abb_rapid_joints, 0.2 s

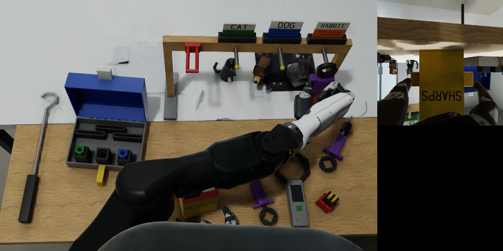R joints -31 -36 77 -27 -130 1 6, 308 8 51, 90 27 -34, -28 96 0, 87, tips 5 84 162, 3 186 171, 0 109 113, -18 110 112, -34 114 112. L joints -73 -6 -72 38 115 0 -14, 567 -211 170, 95 3 -32, 3 -100 -1, 22, tips 15 95 167, 16 141 173, 13 100 115, 31 105 113, 47 106 109. Camera 103 25 872, 45 3 -89, 7 -100 0
T_ROB_R: MoveAbsJ [-31.4,-35.6,77.0,-27.1,-129.9,0.8,5.7], vmax, fine, tool0;
T_ROB_R: g_MoveTo 86.9;
T_ROB_R: Set_thumb [5.2,84.0,162.1];
T_ROB_R: Set_index [3.4,185.5,171.3];
T_ROB_R: Set_middle [0.0,108.7,113.2];
T_ROB_R: Set_ring [-18.0,110.4,112.0];
T_ROB_R: Set_little [-33.9,113.7,112.2];
T_ROB_L: MoveAbsJ [-72.7,-6.0,-72.3,38.1,115.4,-0.3,-14.0], vmax, fine, tool0;
T_ROB_L: g_MoveTo 21.7;
T_ROB_L: Set_thumb [14.8,95.1,166.5];
T_ROB_L: Set_index [16.4,141.2,173.2];
T_ROB_L: Set_middle [13.2,100.5,115.4];
T_ROB_L: Set_ring [30.8,105.4,113.4];
T_ROB_L: Set_little [47.1,105.7,108.9];

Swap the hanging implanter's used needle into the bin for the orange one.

T_ROB_R: g_MoveTo 91.9;
T_ROB_R: Set_thumb [5.2,84.3,162.1];
T_ROB_R: Set_index [3.5,185.1,171.5];
T_ROB_L: MoveAbsJ [-73.2,-7.0,-72.1,42.6,115.3,1.0,-10.8], vmax, fine, tool0;
T_ROB_L: g_MoveTo 0.0;
T_ROB_L: Set_thumb [15.0,94.8,166.5];
T_ROB_L: Set_index [16.3,140.5,173.1];
